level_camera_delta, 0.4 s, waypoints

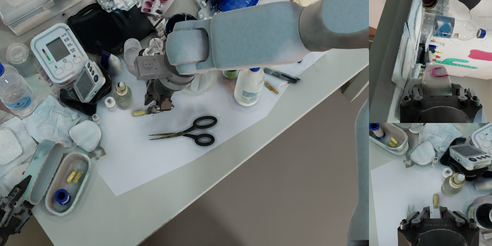R -85 1222 408, -34 94 -7, -20 0 98, 20. L -322 1190 230, 54 -3 84, -16 -98 6, 62. Camera 1262, 0 96 29, 100 0 0

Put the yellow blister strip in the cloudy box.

R485532502500505499501 L500500500500500500459
